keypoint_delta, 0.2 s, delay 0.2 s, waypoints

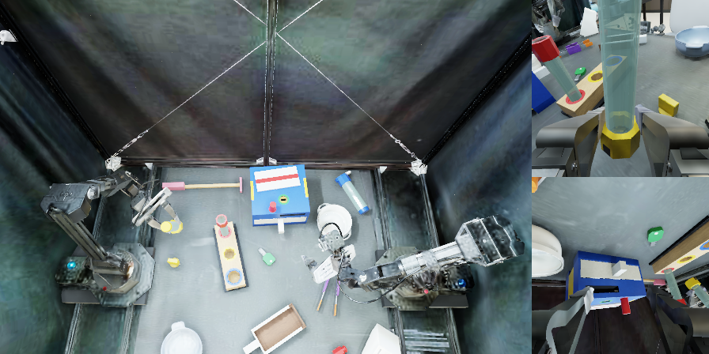R 163 1082 276, -51 67 55, -81 -15 -56, 61. L -286 1118 369, 71 34 -61, -69 20 -69, 31. Camera 1228, 1 90 44, 100 -2 0

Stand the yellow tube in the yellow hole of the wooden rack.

R500500500 L524422455522565593478567545
